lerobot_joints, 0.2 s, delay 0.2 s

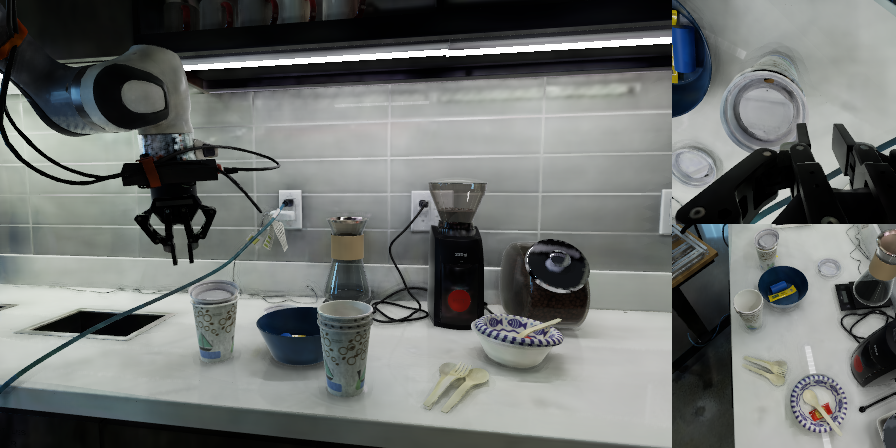R joints 19 -17 21 -140 9 133 -42, 369 320 202, 11 12 -99, -97 23 -8, 24. Camera 250 -418 325, 51 85 -9, 86 -52 -1
{"j1.pos": 18.5, "j2.pos": -16.8, "j3.pos": 21.3, "j4.pos": -139.6, "j5.pos": 9.1, "j6.pos": 132.9, "j7.pos": -42.3, "grip.pos": 27}

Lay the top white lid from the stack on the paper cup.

{"j1.pos": 19.0, "j2.pos": -19.4, "j3.pos": 20.7, "j4.pos": -140.4, "j5.pos": 10.1, "j6.pos": 130.0, "j7.pos": -43.3, "grip.pos": 27}
